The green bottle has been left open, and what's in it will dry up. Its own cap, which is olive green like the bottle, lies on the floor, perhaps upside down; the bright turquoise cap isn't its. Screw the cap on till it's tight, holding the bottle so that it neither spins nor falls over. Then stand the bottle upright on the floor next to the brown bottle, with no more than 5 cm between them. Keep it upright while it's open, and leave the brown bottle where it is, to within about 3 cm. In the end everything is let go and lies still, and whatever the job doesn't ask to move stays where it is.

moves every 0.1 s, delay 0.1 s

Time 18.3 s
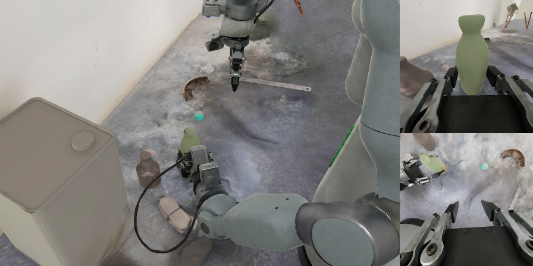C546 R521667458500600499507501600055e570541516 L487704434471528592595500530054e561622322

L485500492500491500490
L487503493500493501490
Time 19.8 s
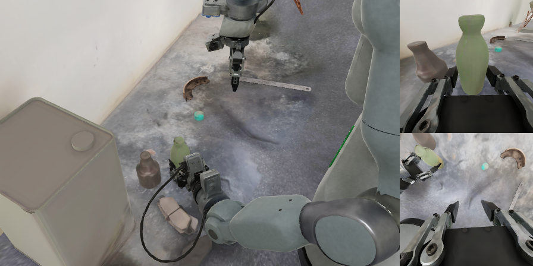C546 R521667458500600499507501600055e568537515 L481708430458527587590500544054e562623325

L497501498
L498501498
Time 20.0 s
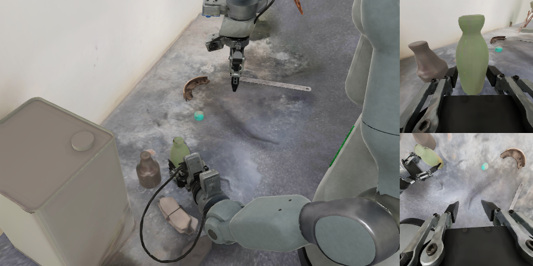C546 R521667458500600499507501600055e568537515 L480708430458527586590500544054e562623325

hold
hold
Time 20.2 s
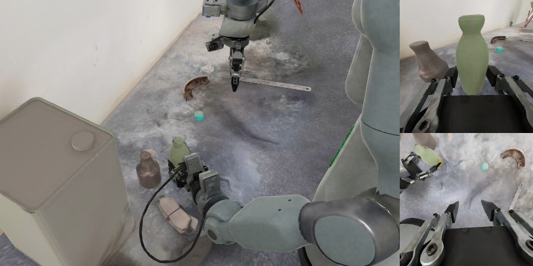C546 R521667458500600499507501600055e568537515 L480708430458527586590500544054e562623325

hold
L500501499500500500523
L500501499500500500522
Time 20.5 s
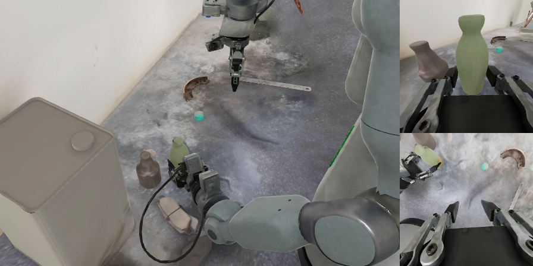C546 R521667458500600499507501600055e568537515 L480708430457527586590500544055e562623325

L500500500500500500519
L500497502501500500506
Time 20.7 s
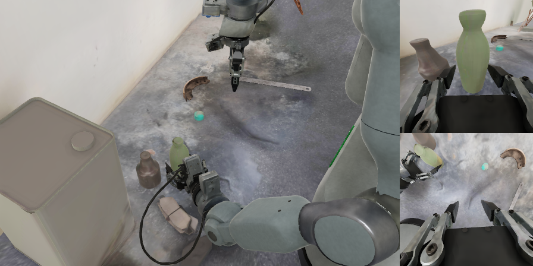C546 R521667458500600499507501600055e568537515 L480709429457528586590500544072e562623325

L500497502
L501497502
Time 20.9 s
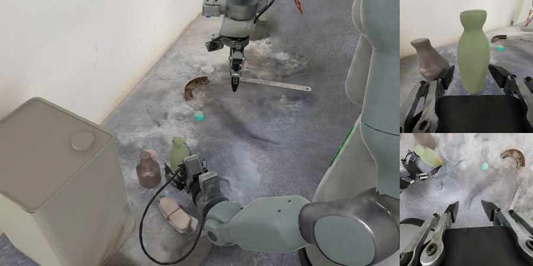C546 R521667458500600499507501600055e568537515 L480709429457528586590500545075e562623325

L501498502
L506497491
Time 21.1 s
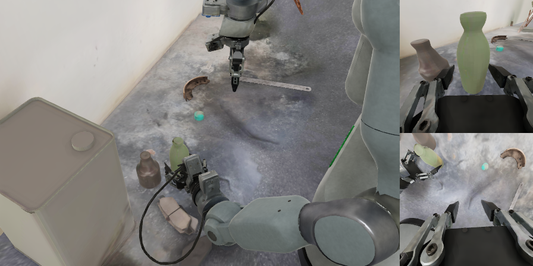C546 R521667458500600499507501600055e568537515 L480708429457527586590500544075e562623325

L511496480
L515494470
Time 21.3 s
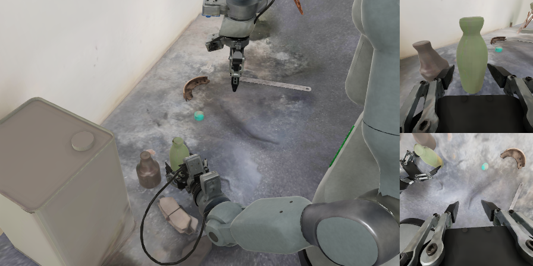C546 R521667458500600499507501600055e568537515 L481707427457527586590500544075e563622323

L514490472
L509492482
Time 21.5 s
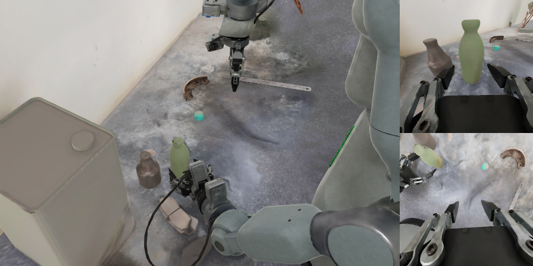C546 R521667458500600499507501600055e568537515 L484706421457527586590499545075e565620318

L509478483
L511462478
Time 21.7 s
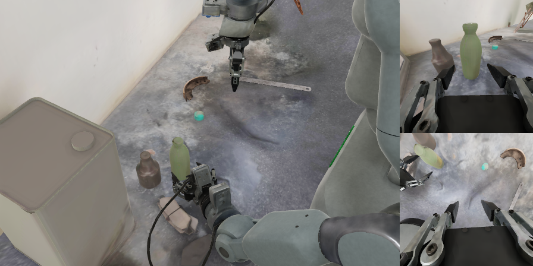C546 R521667458500600499507501600055e568537515 L486704417457527586590499544075e568617314

L508472484
L504489497
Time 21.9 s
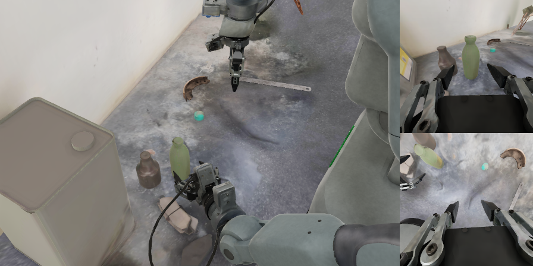C546 R521667458500600499507501600055e568537515 L488697413457527586590500544075e571613308

L500498501
hold
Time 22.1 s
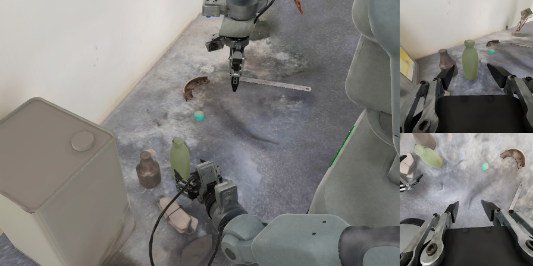C546 R521667458500600499507501600055e568537515 L488696413457527586590500544075e571612306

hold
hold
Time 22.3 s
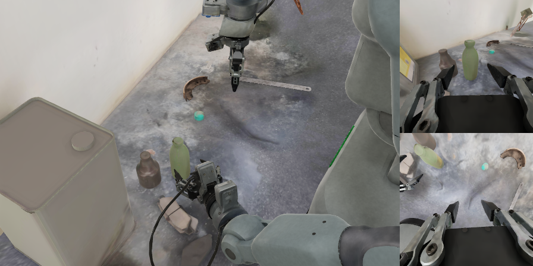C546 R521667458500600499507501600055e568537515 L488696413457527586590500544075e571612306

hold
hold
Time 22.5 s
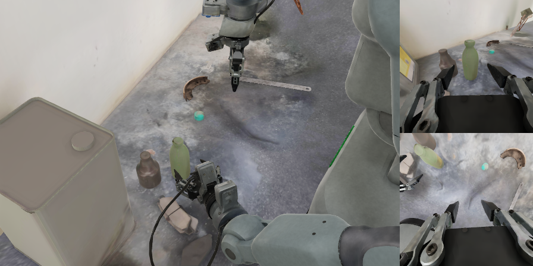C546 R521667458500600499507501600055e568537515 L488696413457527586590500544075e571612306

hold
hold
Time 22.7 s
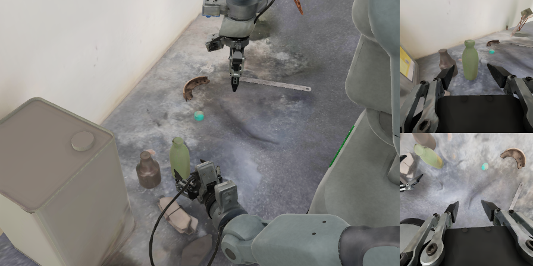C546 R521667458500600499507501600055e568537515 L488696413457527586590500544075e571612306

hold
hold
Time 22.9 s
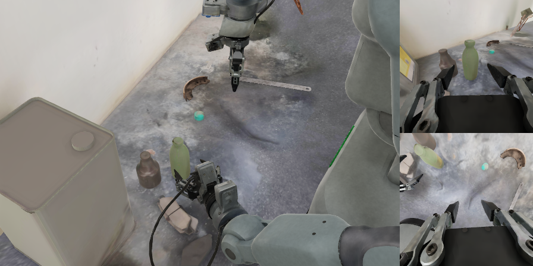C546 R521667458500600499507501600055e568537515 L488696413457527586590500544075e571612306

hold
hold
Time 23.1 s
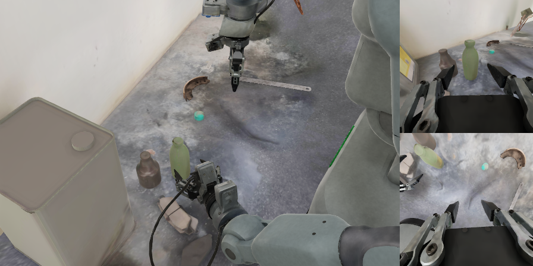C546 R521667458500600499507501600055e568537515 L488696413457527586590500544075e571612306

hold
hold
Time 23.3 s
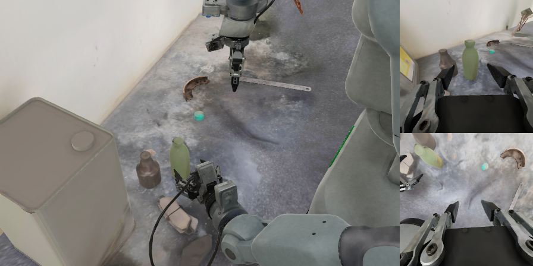C546 R521667458500600499507501600055e568537515 L488696412457527586590500544075e571612306

done
